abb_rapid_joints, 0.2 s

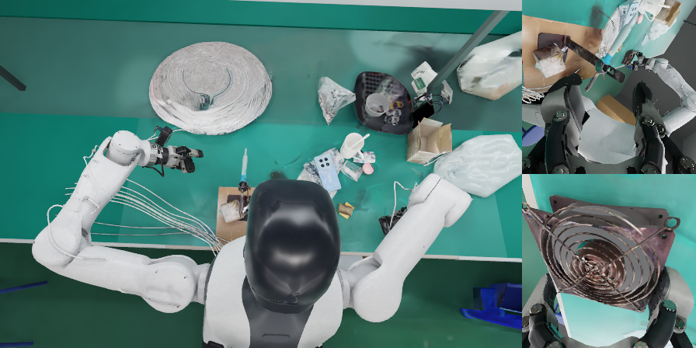R joints -147 57 64 -87 -54 -21 -23, 233 -544 33, -25 -4 -97, 95 17 -26, 110. L joints -24 -10 27 -97 -67 18 -60, 399 269 293, 15 -77 -62, 39 -53 75, 52. Camera 20 40 1330, 31 0 -95, 4 -100 1
T_ROB_R: MoveAbsJ [-147.2,57.0,64.4,-87.4,-53.8,-20.9,-22.7], vmax, fine, tool0;
T_ROB_R: g_MoveTo 109.7;
T_ROB_L: MoveAbsJ [-23.5,-10.1,27.3,-96.8,-67.3,17.8,-59.7], vmax, fine, tool0;
T_ROB_L: g_MoveTo 52.2;

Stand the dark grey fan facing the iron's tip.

T_ROB_R: MoveAbsJ [-146.5,55.6,63.1,-88.4,-52.5,-20.9,-22.2], vmax, fine, tool0;
T_ROB_R: g_MoveTo 108.7;
T_ROB_L: g_MoveTo 52.1;
